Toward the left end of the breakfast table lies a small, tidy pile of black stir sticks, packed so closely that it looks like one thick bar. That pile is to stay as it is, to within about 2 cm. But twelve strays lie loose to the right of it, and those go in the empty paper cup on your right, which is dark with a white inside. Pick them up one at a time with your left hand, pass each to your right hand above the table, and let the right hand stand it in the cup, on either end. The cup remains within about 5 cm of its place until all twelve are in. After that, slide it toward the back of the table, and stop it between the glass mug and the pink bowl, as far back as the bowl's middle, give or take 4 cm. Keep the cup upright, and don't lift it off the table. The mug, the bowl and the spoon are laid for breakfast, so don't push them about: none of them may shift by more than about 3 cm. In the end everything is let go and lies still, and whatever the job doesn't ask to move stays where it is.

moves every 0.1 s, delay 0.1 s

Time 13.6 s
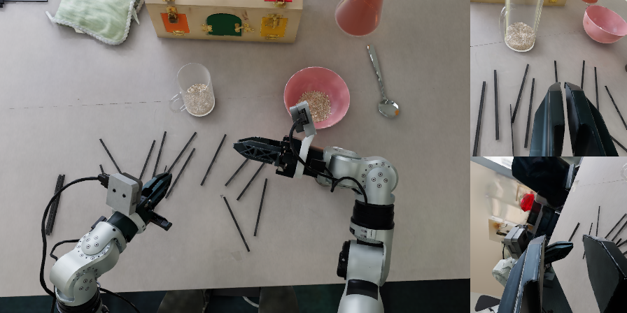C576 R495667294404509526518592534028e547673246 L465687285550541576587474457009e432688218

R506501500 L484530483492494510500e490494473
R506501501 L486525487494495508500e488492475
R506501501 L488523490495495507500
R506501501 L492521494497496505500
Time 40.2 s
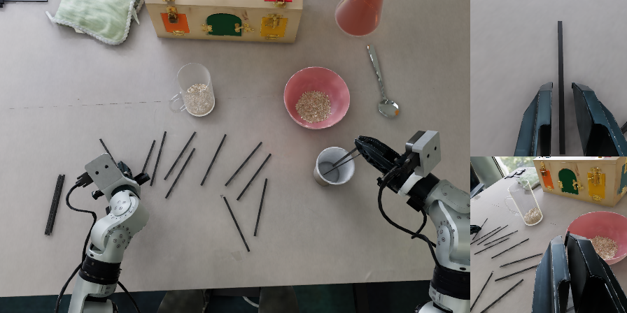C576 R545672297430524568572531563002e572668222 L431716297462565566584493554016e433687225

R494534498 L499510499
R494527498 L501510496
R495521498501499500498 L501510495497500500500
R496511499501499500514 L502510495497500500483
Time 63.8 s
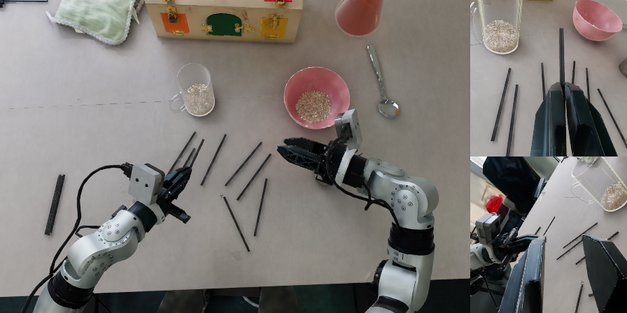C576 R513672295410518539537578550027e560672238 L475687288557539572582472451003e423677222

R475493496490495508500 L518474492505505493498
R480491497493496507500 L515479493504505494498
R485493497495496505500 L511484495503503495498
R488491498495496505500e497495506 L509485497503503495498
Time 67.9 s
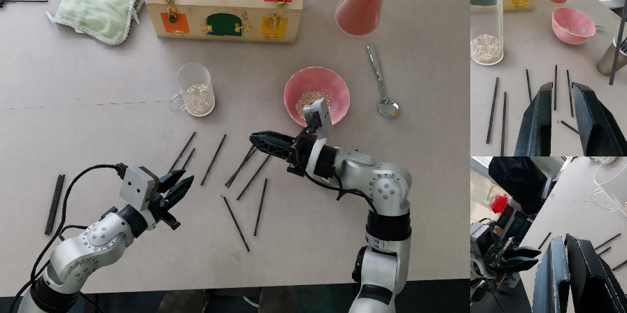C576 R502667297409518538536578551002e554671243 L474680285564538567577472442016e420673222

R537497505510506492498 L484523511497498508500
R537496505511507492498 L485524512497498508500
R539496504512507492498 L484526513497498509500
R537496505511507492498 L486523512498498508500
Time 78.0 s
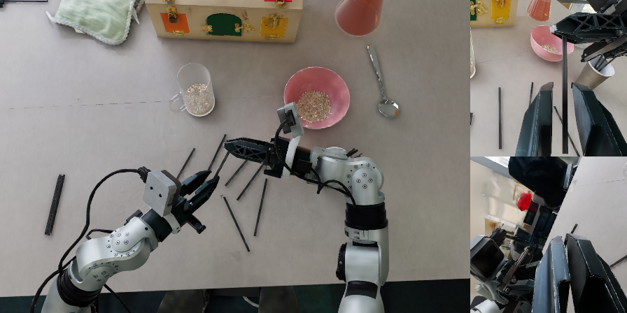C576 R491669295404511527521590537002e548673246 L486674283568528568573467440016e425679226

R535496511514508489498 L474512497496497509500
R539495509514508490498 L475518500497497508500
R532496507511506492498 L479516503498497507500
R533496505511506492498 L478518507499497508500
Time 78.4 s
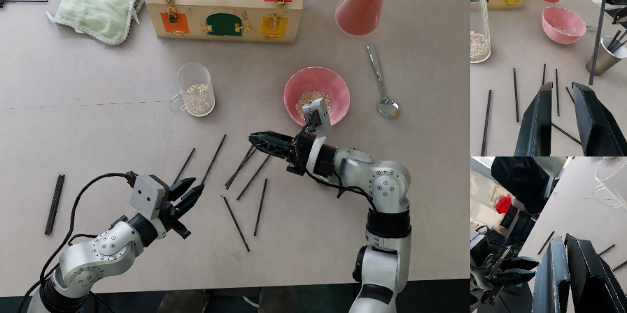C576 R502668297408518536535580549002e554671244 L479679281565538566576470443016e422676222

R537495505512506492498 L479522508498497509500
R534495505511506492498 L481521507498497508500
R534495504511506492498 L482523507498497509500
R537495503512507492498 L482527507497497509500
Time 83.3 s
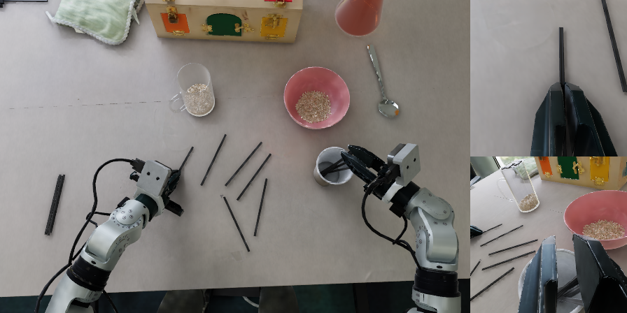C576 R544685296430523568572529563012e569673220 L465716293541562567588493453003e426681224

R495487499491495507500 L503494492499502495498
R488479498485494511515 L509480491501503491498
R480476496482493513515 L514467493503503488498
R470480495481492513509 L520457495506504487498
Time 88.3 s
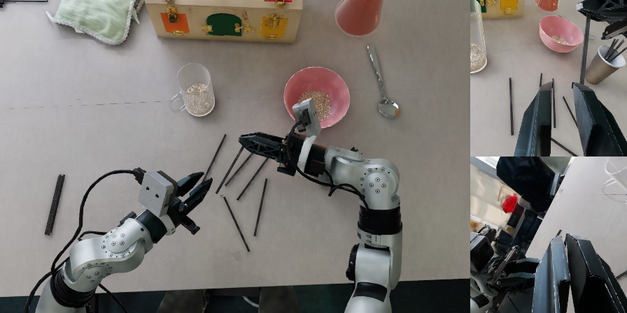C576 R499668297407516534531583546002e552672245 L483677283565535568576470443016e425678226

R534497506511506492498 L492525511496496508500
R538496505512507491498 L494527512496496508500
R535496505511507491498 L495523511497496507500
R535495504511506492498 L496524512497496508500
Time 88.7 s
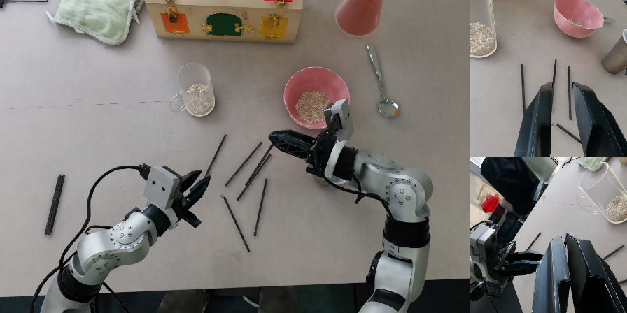C576 R511666297411520542542573554002e559669241 L481686286559543568580474447016e426679227

R538495504512507491498 L496525513497496509500
R537497505511507492498 L496523512498496508500
R536495504512507492498 L496524512497496508500
R540495504512507491498 L496525514497496509500
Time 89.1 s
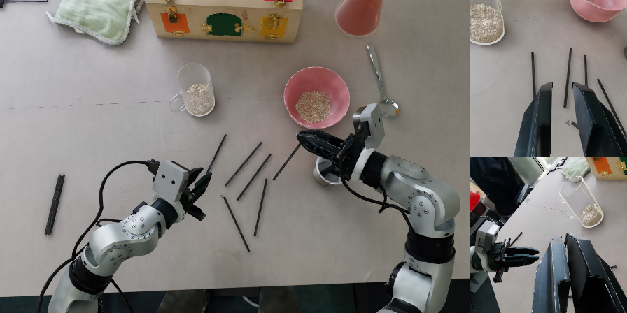C576 R521665297416523549551562560002e565666236 L481695289553551568584479450016e428681229

R538496503511507491498 L497521513498496508500
R534496503511506493498 L496521511498496508500
R530497503510506494498 L497518510498496507500
R531498504510507493498 L498515511499497506500
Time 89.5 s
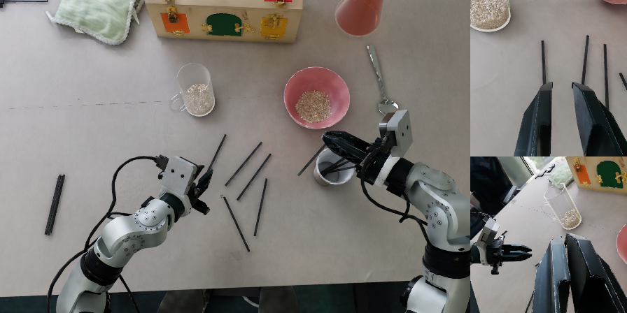C576 R532664297420524555559550564002e569664231 L481703292547558567587484453016e431682231

R526497503509506494498 L498512509499497505500
R521498503507505495498 L497508508500498504500
R518498503506505495498 L498505507500498504500
R517500503506505495498 L498504507500498504500
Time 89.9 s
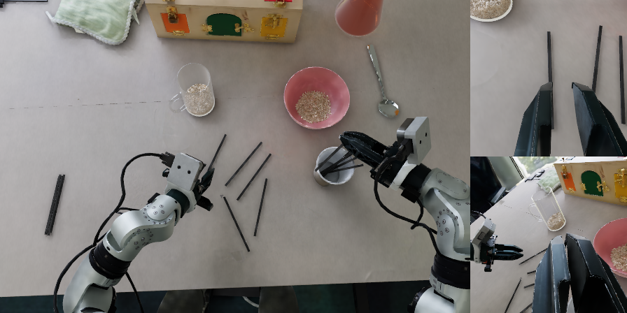C576 R538664297423523560563542565002e571664227 L481707293543562566588487455016e433683233

R517501503506505495498 L499504507500498504500
R517500503506505495498 L498504506500497504500
R517500503506505494498 L498504506500497504500
R517501502506505494498 L499503506500498504500
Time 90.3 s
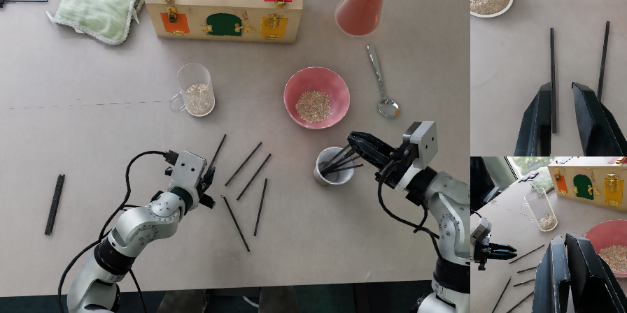C576 R541665297426522563567536566002e572664225 L482710294540564565589489456016e435683234

R514500502504505495498 L498501506501499503500
R511499502503504497498 L498499505
R509498502502503498498 L498497504
R508499503501503498498 L498496504
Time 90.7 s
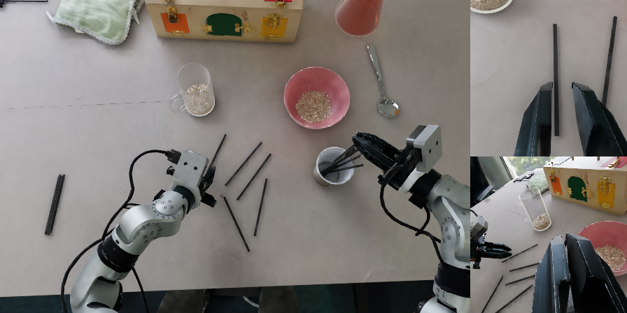C576 R543665297427522565568531566002e572664224 L482711295537566565590491457016e436683235

R508500502500503498498 L498496504
R508500502500503498498 L498496504
R507500502500503498498 L499496504
R505500502 L499497502
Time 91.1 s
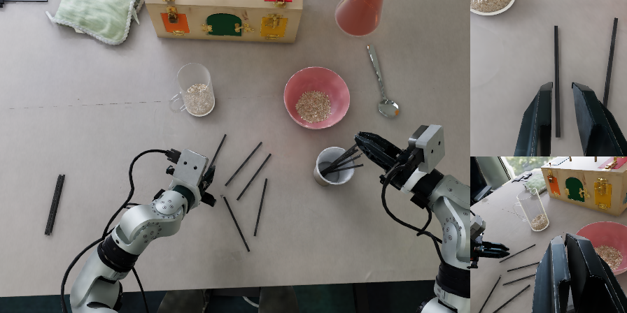C576 R544665297428522566570530565002e572664224 L482711295537566566590492457016e436683235

R503501501
hold
hold
hold
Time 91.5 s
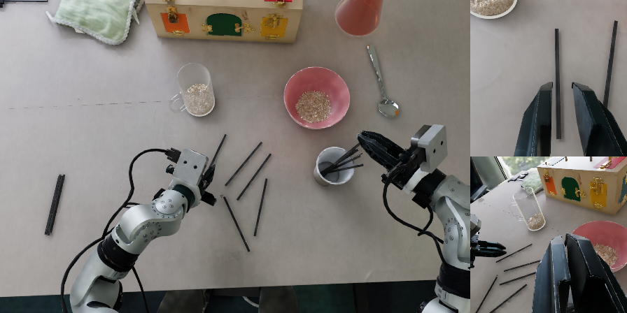C576 R545665297430523567571530564002e573664224 L482710296537565566590492457016e436683236

hold
L501505502
L501511504499499500500
R499509499 L501518505
R498519498 L503520504
R495529498 L503518503
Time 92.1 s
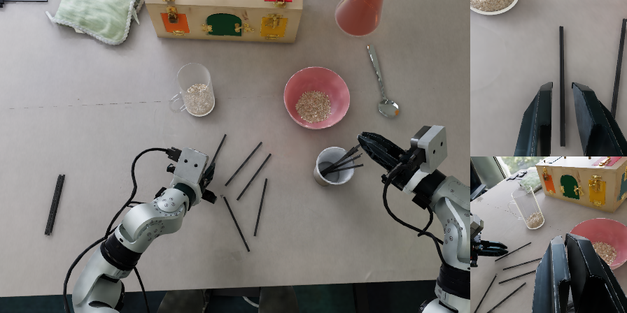C576 R546667297430524567572530563002e572665223 L481713297536565567591492459016e437684236

R493533498 L502517501500499501500
R492534498 L502513500
R493533497 L501510499
R494526498 L500510496
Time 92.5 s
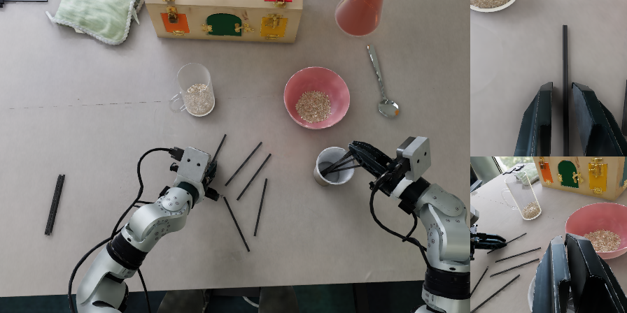C576 R545678296431524568572530563002e571670221 L482716299535563569591493460016e438685235

R495520498 L500510495497501501500
R495510499501498501514 L500510494497501501483
R496506499500498501511 L500510494496501501483
R496502499500499501508 L501510493496501501494
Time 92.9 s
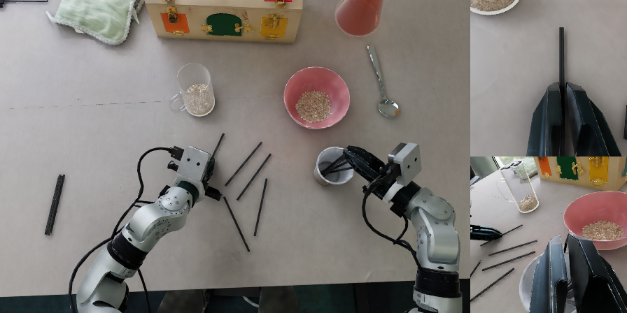C576 R544684296431524568572529563008e569673220 L482716300535562570591493460004e438685235

R496501499 L500510494496501502500
R495500499 L500509494497501502500
R496500499 L500509494497501501500
R496494499496497504500 L500501494498502498498
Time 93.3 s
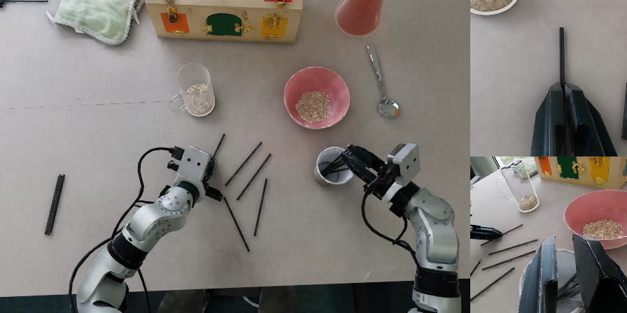C576 R544685296431523568572529563012e569673220 L483716300536562570591493460003e438685235

R496488499491495507500 L501493493500503495498
R489479498485493511515 L503481490502505492498
R483476496482492513515 L506468490505505489498
R473480494481491514510 L511455491508505486498
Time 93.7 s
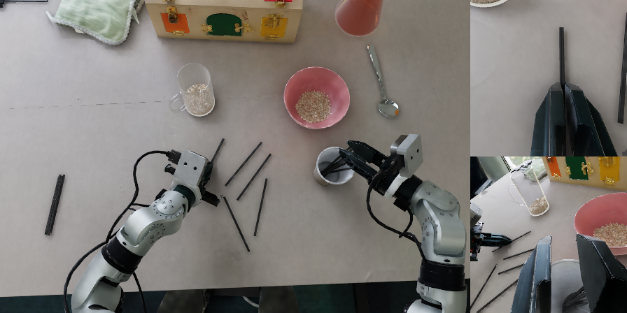C576 R542679296425524562566540564022e570670224 L482715297540562568590490457003e435684233

R467485494480492514500 L513450491508505486498
R475492495485494510500 L510462493506503489498
R472496494485494510500 L509463492506503490498
R469497495485494510500 L509461490506503489498
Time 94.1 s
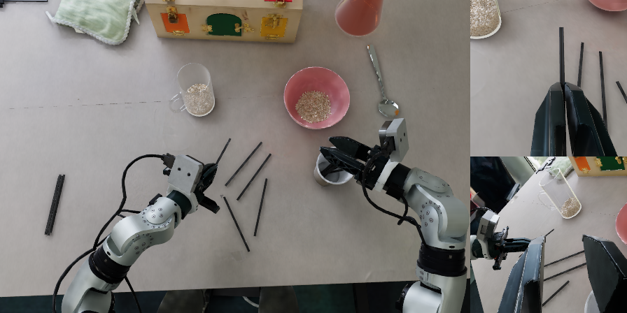C576 R532674296417523551553560560027e568668230 L485703293551552569585481451003e432683231

R472496496488494509500 L508465492506503491498
R472496495487494509500 L508464491506503490498
R470496495486493510500 L508463489506503490498
R471494495488493510500 L507467490505503491498
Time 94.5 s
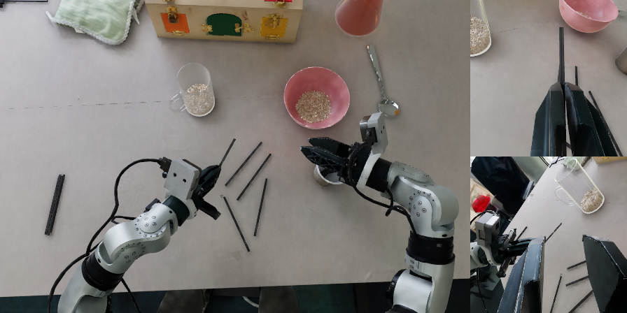C576 R523673295412521543543573553027e565669235 L487692290558543569581475448003e431683230

R476494496489494508500 L507470491504503492498
R479494496490495507500 L506474493504502492498
R478493496490495508500 L506474493504502492498
R483492496492496507500 L505476495504502493498
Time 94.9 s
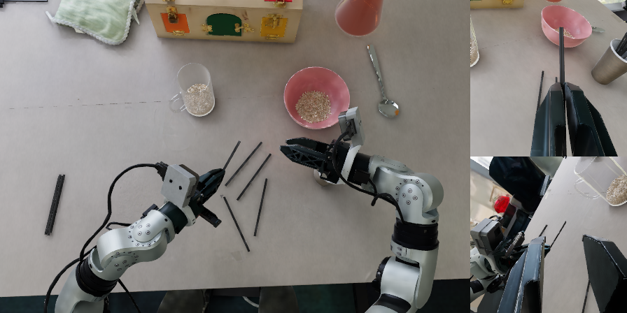C576 R514672295408517535533583545027e560669239 L489684286563536569577471444003e430682230

R487492497495496505500 L503482496503501495498
R486488497492495507500e496492508 L504478495504502493498
R482485497488493510500e493490512 L505473494506503490498
R485489496490494509500 L503478496505502491498
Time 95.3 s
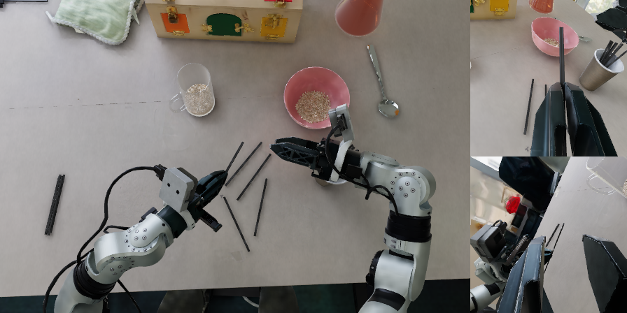C576 R510669295406514531526588539027e558669242 L491678285567530568574468441003e430682230

R492495497494496506500 L501487498503501494498
R496498497498498502500 L501493500501500497498
R496497497 L501495500
R496496497 L501495500
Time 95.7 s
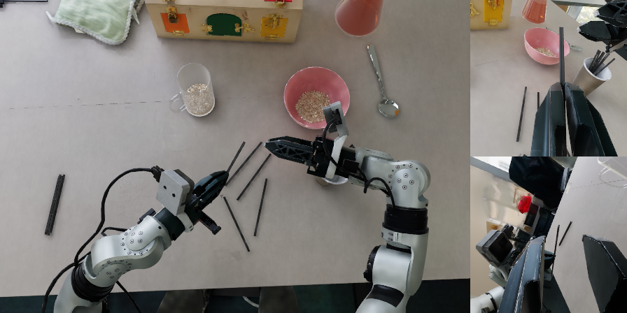C576 R508668295405511528520592533027e557668244 L491675284569525568572466439003e430682229

R496495497501498502500 L501495500
R497496498 L501496500
R498497499 L500497501
L500498500
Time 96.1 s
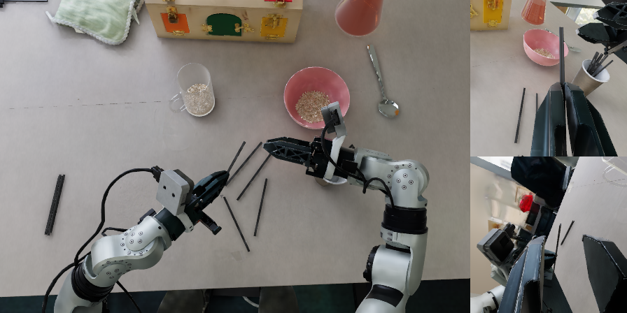C576 R507667294404510527519592534027e557668244 L491674284569524568572465439003e430682229

hold
hold
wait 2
R486503499
R471506498
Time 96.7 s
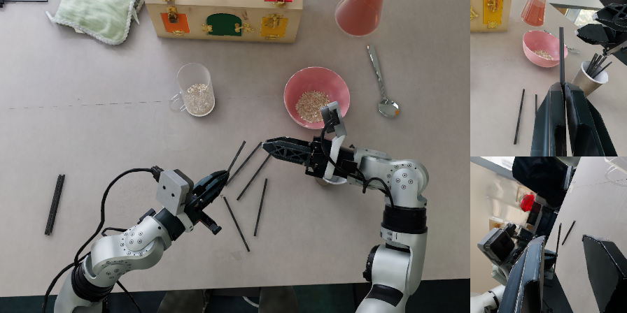C576 R506667294404509526518592534027e556668244 L491674284569523568571465439003e430682229

R474504497
R480502501
R481502503
R484502501499500500472
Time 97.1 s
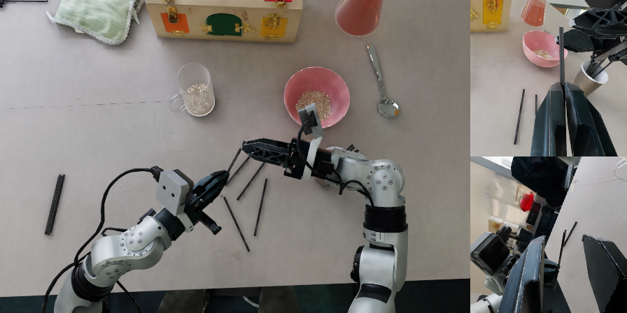C576 R498669294404509526518592534027e552672245 L491674284569523568571465439003e430682229

R492501500499500500472
R499500500500500500484
hold
hold
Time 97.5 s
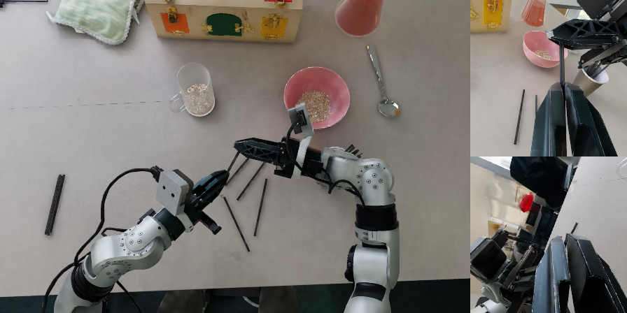C576 R495669294404509526518592534002e551672245 L491673284569523568571465439003e429682229

hold
R502500502503501498498 L497499498499501502515
R504499504506502496498 L495497496498501505515
R514499508510505492498e504498499 L492505497497502508511
R522499511513507489498e509496498 L493512498496502509500
R534496510515508488498 L496524504496501510500
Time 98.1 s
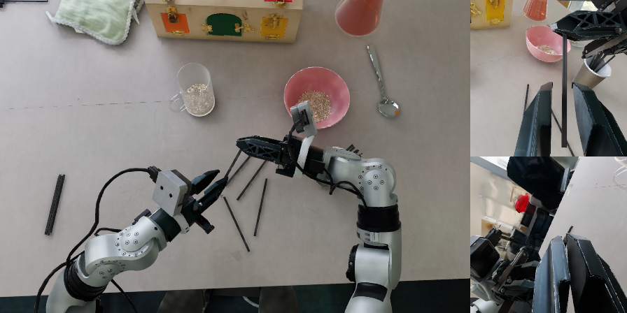C576 R497668295405511529523589540002e552672245 L489674283568529567573469439016e428680230

R541497509515508487498 L500530508496501510500
R531497506511506491498 L502524508497501507500
R531497505511506491498 L502525510497501508500
R535496505512507491498 L504527511497501509500
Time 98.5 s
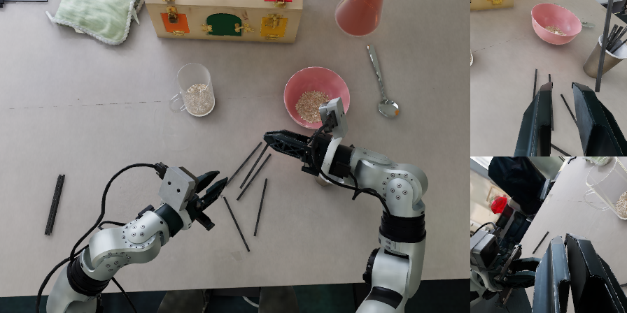C576 R508667297409518538536578551002e558669242 L489682284567539564574473439016e428679231

R533497505511506492498 L503524510498501508500
R532496504511506492498 L504525510498500508500
R537496503512507490498 L505527511498501509500
R533497503510507491498 L505522509498501508500
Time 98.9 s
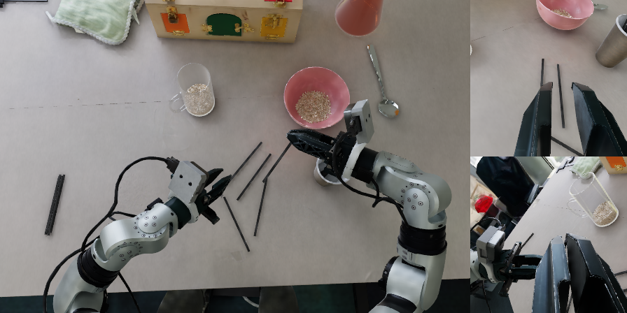C576 R518665298413521545546568557002e563667238 L491691287564546562576478438016e430680234

R533495503512507491498 L503525510498501509500
R535496503513507491498 L505526511497501509500
R535497504511507491498 L505522510498501508500
R530497503511506493498 L504520509498500507500
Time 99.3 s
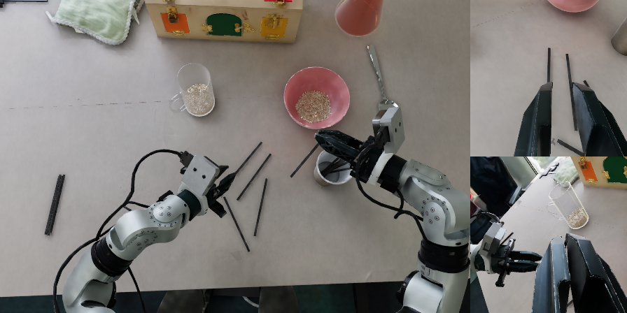C576 R529664297419523553556555562002e568664233 L493699290560554559576483438016e434681237

R528498503510506493498 L503518508499500506500
R529499503509507493498 L504516508499501506500
R524497503508505494498 L503513508500501505500
R520498502506505495498 L503508506500501504500
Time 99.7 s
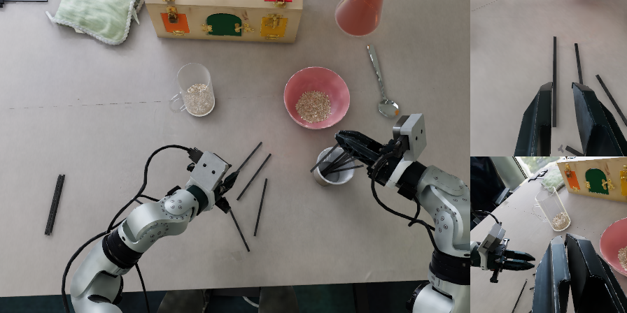C576 R537664297422523559562545565002e571663229 L494705292556560557577487438016e437681239

R518500502506505495498 L503506505500500504500
R517501502506505495498 L503504505500500504500
R516501502506505494498 L502505505500501504500
R516501503506505494498 L501505505500501504500
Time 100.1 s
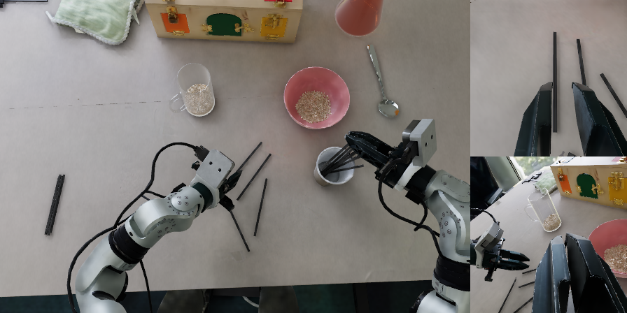C576 R541664297425522562565539565002e572664226 L496708293555563556577489437016e439681241

R515501502506505494498 L502505505500501504500
R514501502506505495498 L503504504500500503500
R512500502504504496498 L502502503
R509499502503503497498 L501500503
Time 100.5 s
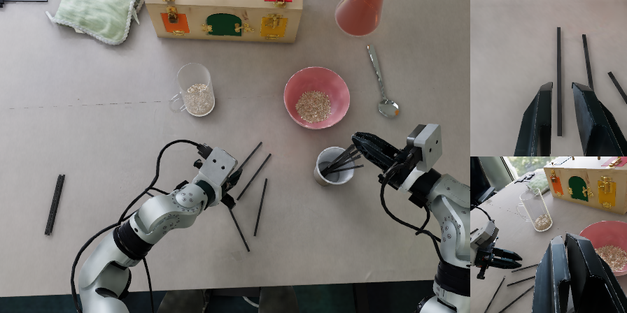C576 R543665297427522565568533566002e572664224 L496710294552566554577491437016e440681242

R508500502501503497498 L500498503
R508500502501503497498 L501497503
R508501502500503498498 L501497503
R507501502500503498498 L501497503
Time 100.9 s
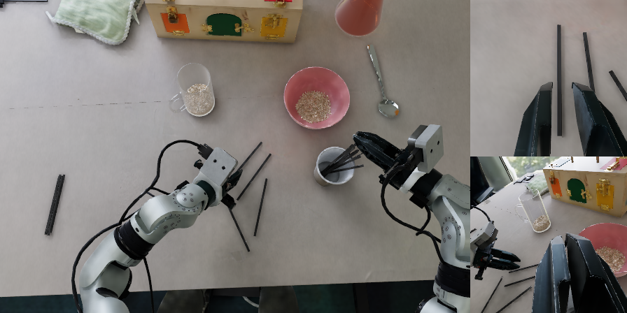C576 R544665297427521565569531566002e572664224 L496711294552566554577491437016e440681242

R506500502500503499498 L501497502
R504500501 L500498501
R502500500
R501501500
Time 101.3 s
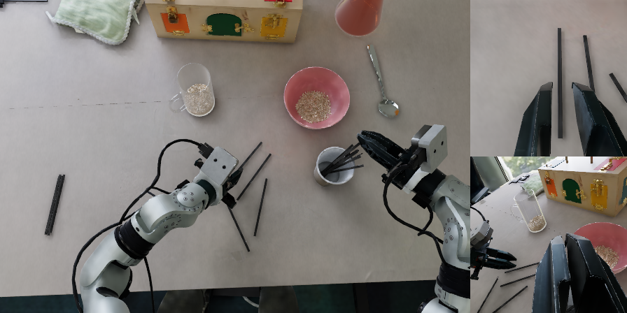C576 R545665297429522567571530564002e573664224 L496710294552566555577492437016e440681242

hold
hold
L502505502
L503510504
R499510499 L504516504
